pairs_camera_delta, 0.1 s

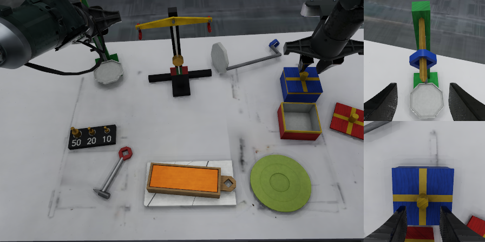R 304 -129 606, 8 36 93, 100 2 -9, 33. L -211 -206 554, -18 -31 93, 96 -24 11, 51. Camera 569, -7 -52 -85

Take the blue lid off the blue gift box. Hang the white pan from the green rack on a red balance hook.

R: position x=+0 y=+0 z=+0 grip=+1 | L: position x=-5 y=-17 z=-5 rotation rx=+3.3 ry=+0.0 rz=-1.9 grip=+1
